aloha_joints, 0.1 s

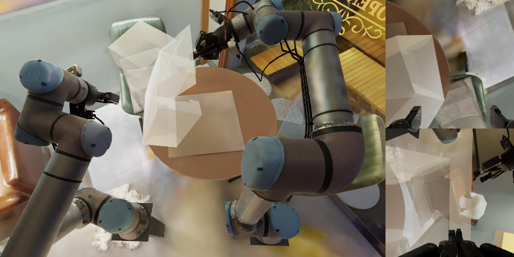R joints 88 -81 71 -65 -33 -16, 528 34 496, -10 85 -52, -6 52 85, 3. L joints 72 -126 112 -102 -83 -14, 371 362 417, 46 -1 -89, 2 100 0, 88. Camera -84 6 1015, 50 3 -87, 3 -100 -2
[1.262, -2.204, 1.961, -1.780, -1.440, -0.249, 1.00, 1.533, -1.412, 1.240, -1.137, -0.568, -0.287, 0.03]

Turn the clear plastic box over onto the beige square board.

[1.262, -2.204, 1.961, -1.780, -1.440, -0.249, 1.00, 1.507, -1.417, 1.308, -1.131, -0.527, -0.361, 0.00]
